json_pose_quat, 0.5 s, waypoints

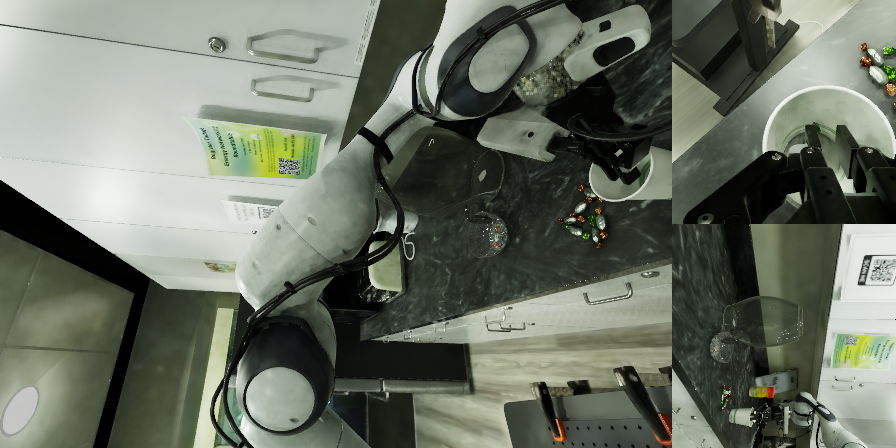R 438 -323 100, -35 47 -81, 80 60 0, 20. Camera 131 -597 552, 54 83 -13, 0 -16 -99
{"arm": {"position": [0.438, -0.323, 0.100], "rotation": [0.277, -0.428, -0.849, -0.138], "gripper": 0.020}}

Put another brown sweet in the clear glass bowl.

{"arm": {"position": [0.442, -0.311, 0.147], "rotation": [0.243, -0.433, -0.859, -0.125]}}
